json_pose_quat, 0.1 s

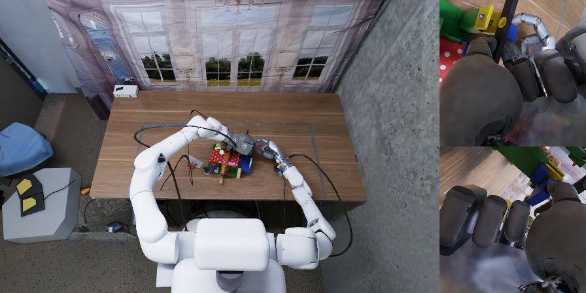R 577 -156 101, 15 96 -25, -96 20 22, 27, tips -65 -142 233, -62 -177 233, -26 -135 139, -12 -143 129, 5 -151 122. L 549 -103 141, 64 -18 -75, -24 -97 2, 6, tips -63 160 215, -63 174 215, -32 147 125, -13 153 117, 9 153 118. Camera -107 31 1335, 48 0 -88, 1 -100 1
{"right": {"position": [0.577, -0.156, 0.101], "rotation": [0.418, -0.444, 0.653, 0.449], "gripper": 0.027, "thumb": [-0.065, -0.142, 0.233], "index": [-0.062, -0.177, 0.233], "middle": [-0.026, -0.135, 0.139], "ring": [-0.012, -0.143, 0.129], "little": [0.005, -0.151, 0.122]}, "left": {"position": [0.549, -0.103, 0.141], "rotation": [0.054, 0.929, -0.109, 0.351], "gripper": 0.006, "thumb": [-0.063, 0.160, 0.215], "index": [-0.063, 0.174, 0.215], "middle": [-0.032, 0.147, 0.125], "ring": [-0.013, 0.153, 0.117], "little": [0.009, 0.153, 0.118]}}

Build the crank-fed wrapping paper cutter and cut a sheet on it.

{"right": {"position": [0.576, -0.159, 0.101], "rotation": [0.417, -0.446, 0.652, 0.450], "gripper": 0.001, "ring": [-0.012, -0.144, 0.129]}, "left": {"position": [0.551, -0.102, 0.142], "rotation": [0.053, 0.928, -0.107, 0.353], "gripper": 0.000}}
